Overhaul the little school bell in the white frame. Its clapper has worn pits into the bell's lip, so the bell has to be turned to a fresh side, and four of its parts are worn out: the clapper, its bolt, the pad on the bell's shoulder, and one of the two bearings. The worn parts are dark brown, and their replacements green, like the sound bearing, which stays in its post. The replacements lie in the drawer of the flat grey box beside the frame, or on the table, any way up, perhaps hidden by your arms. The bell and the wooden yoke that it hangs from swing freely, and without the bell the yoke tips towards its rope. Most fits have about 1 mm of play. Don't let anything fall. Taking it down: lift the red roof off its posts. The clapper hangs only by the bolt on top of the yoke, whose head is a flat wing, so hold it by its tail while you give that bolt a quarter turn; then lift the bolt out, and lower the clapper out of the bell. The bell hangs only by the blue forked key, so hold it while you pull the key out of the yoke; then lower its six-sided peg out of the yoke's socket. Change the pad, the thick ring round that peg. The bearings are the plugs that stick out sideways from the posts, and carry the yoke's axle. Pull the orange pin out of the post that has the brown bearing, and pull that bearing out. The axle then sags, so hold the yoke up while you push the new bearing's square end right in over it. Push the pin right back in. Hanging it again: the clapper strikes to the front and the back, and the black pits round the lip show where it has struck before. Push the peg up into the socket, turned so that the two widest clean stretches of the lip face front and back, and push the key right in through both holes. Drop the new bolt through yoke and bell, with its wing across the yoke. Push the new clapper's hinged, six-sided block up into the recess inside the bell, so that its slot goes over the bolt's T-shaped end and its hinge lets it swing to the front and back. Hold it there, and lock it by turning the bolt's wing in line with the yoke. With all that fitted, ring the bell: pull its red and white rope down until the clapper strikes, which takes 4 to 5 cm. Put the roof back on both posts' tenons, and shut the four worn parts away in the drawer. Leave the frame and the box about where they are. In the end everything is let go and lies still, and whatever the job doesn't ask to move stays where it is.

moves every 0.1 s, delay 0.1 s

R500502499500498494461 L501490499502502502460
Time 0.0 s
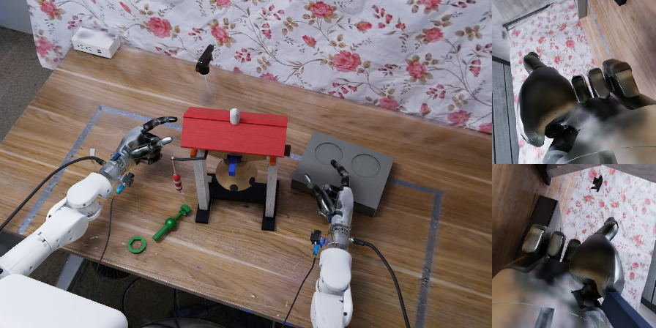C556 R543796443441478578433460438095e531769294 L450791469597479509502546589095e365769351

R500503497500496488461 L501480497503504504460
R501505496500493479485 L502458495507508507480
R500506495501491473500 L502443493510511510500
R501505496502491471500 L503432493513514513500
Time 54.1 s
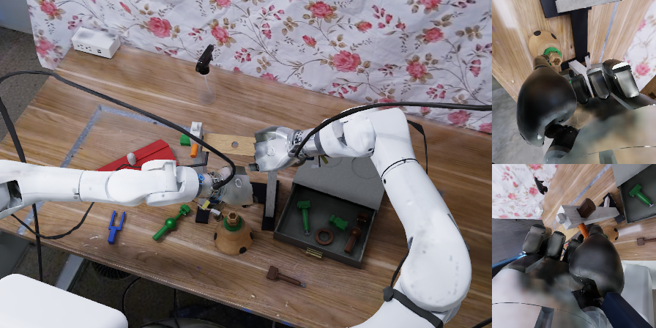C556 R513754422505591542599500489016e563684321 L489793415486597518583501556055e372733390

hold
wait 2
R500500500500500500494
R500499500500500500494
hold
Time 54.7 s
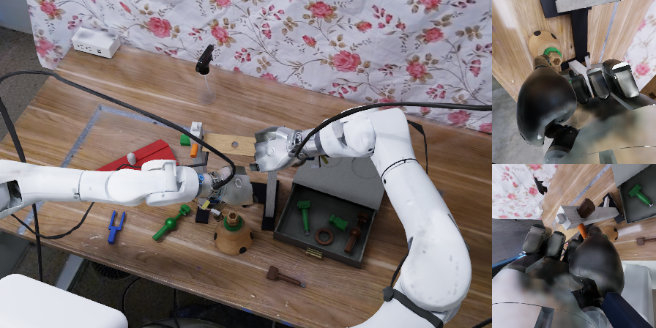C556 R513754422505591542599500488011e563684321 L489793415486597518583501556055e372733390

hold
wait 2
R499500496
R499500492
R498500485
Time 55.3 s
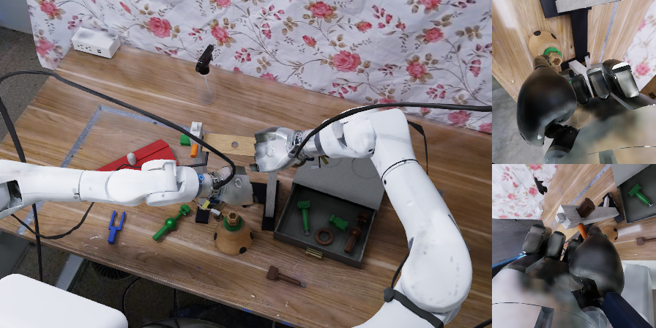C556 R513754421505591542599500488011e563684320 L489793415486597518583501556056e372733390

R498500481
R498500479
R498500480
R496503475
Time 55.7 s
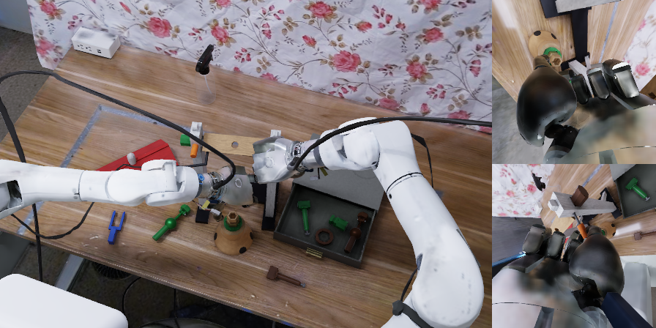C556 R512754414505591542599500488011e566685314 L489793415486597518583501556056e372733390

R495506470
R491523468501503501500
R487539469502505503500
R484555467499507505500
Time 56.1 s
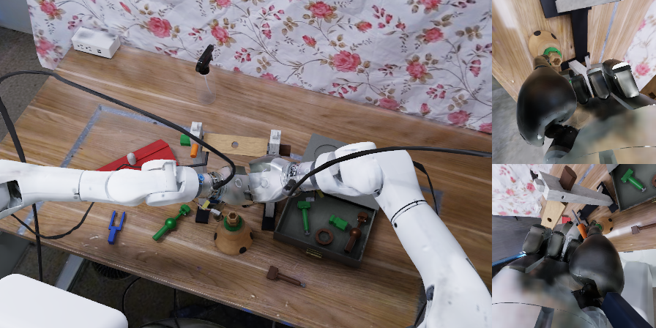C556 R510759404505590544599501486011e569688304 L489793415486597518583501556056e372733390

R484559468497509506500
R484562472494512507500
R485564476492514507500
R484565479491515505500
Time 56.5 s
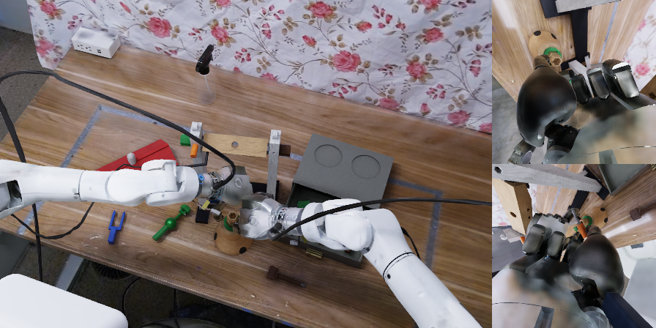C556 R504780395504591541595508471011e571698294 L489793415486597518583501556056e372733390

R483565480491516503500
R479564480492514501500
R476563479493513499500
R474558479494511497500e495532513
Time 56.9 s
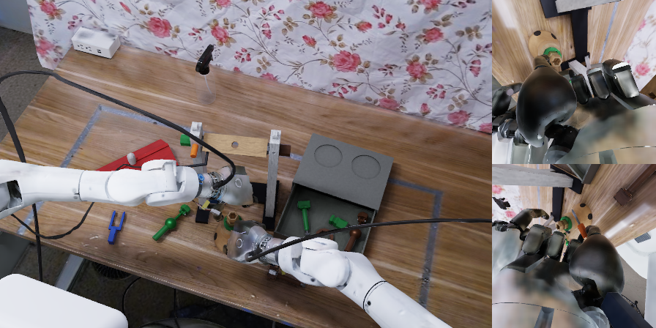C556 R498804390510595531586507450011e570707295 L489793415486597518583501556056e372733390

R474553479495509496500e493533515
R481542486497505498500
R489535491
R499526496
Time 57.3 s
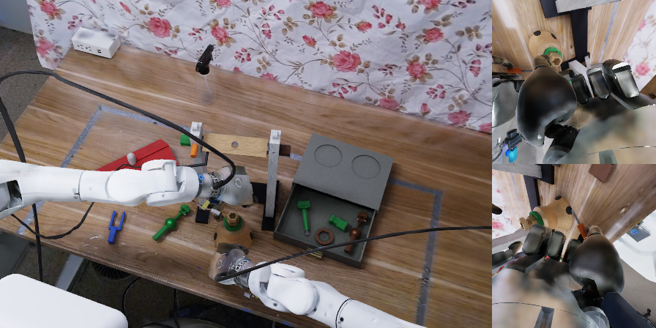C556 R490822385516596525581501441011e568718301 L489793415486597518583501556056e372733390

R501518497
R501509498
R501504498
R500502499
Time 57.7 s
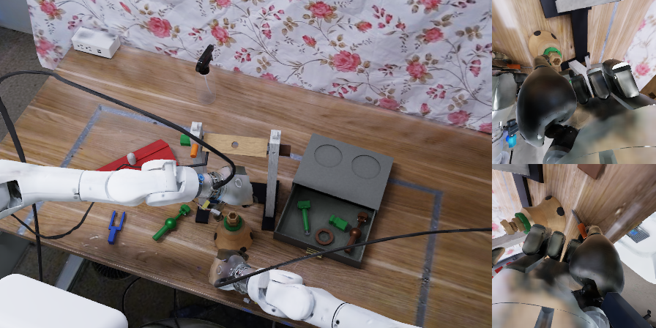C556 R490828384516596524581501441011e567721302 L489793415486597518583501556056e372733390

hold
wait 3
R501501499500500499513
R500500499500500499513
R499500499500500500508
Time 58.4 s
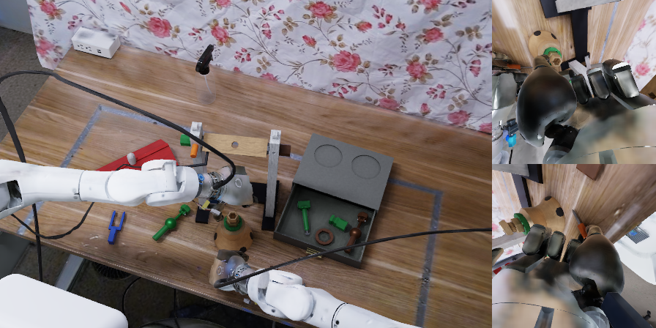C556 R491828384517596524580500441015e567721302 L489793415486597518583501556056e372733390

hold
hold
hold
hold
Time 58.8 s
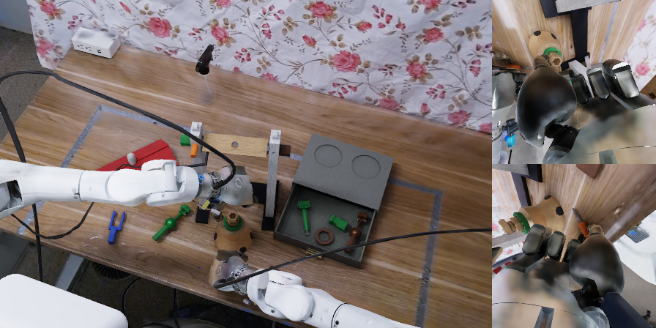C556 R490828384517596524581501441018e567720302 L489793415486597518583501556056e372733390

R501491500
R500481500
R503469504
R505462507500502501500
R520461518499507503500
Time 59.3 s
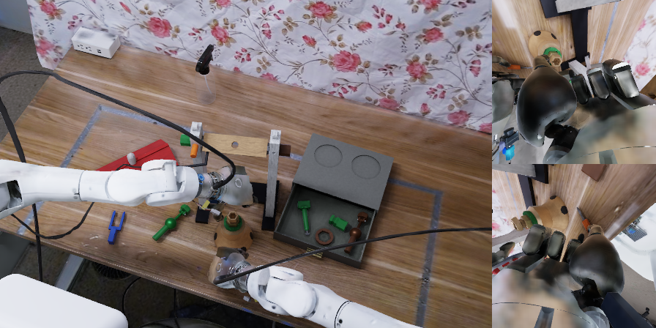C556 R491821383517596522580500440018e568717300 L489793415486597518583501556056e372733390

R532463526497510506500
R544461531496513507500
R548457531495515508500
R546453528494515508500
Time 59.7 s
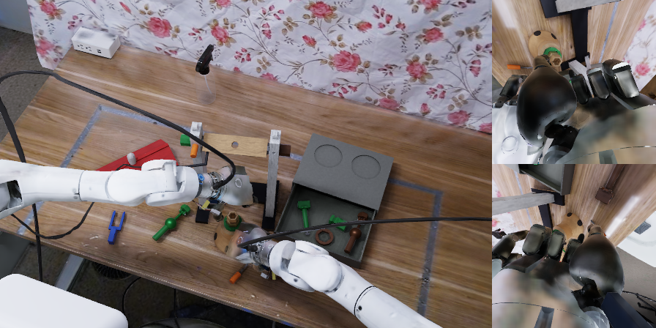C556 R503807390510599513570502429018e570709296 L489793415486597518583501556056e372733390

R545451526494515508500
R544448523493516508500
R543447521492516509500
R539445520492516509500
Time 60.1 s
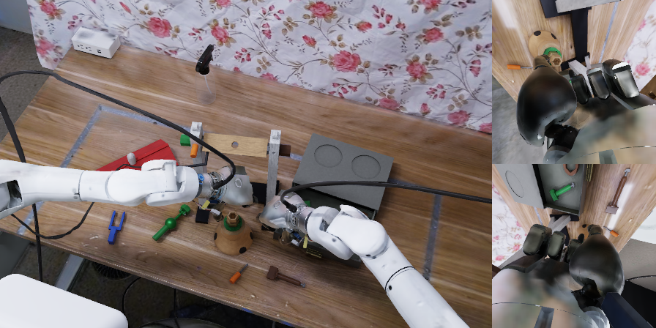C556 R518789398499600500553500415018e571702294 L489793415486597518583501556056e372733390

R538443520492517508500
R531441521491518507500
R527439523492519507500
R515440530495520505500
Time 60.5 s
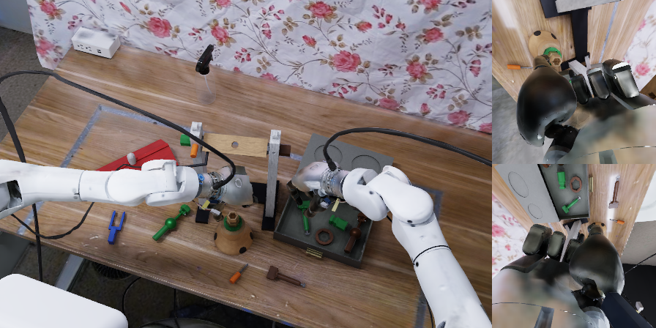C556 R531769404485598487531492405018e571696296 L489793415486597518583501556056e372733390

R507442535497521503500
R487454541501519501500
R475466546506518498500
R469482540508513496500e495497525
